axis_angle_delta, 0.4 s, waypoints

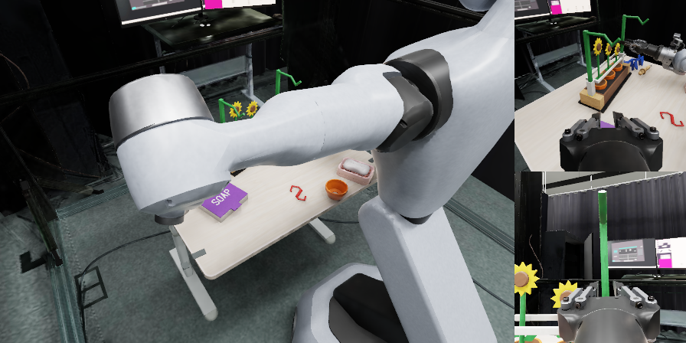R 658 -88 184, 96 23 18, 24 -97 0, 26. L 389 331 212, 59 -62 -52, -72 -69 -1, 22. Camera -252 611 825, 62 -41 -67, -56 -83 -1

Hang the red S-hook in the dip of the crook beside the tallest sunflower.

right position: -4.6 -0.8 0.9; rotation: -0.59 0.40 0.70 2.2; gripper: 2.7
left position: 0.0 0.0 0.0; rotation: -0.74 0.32 0.59 0.1; gripper: 2.3
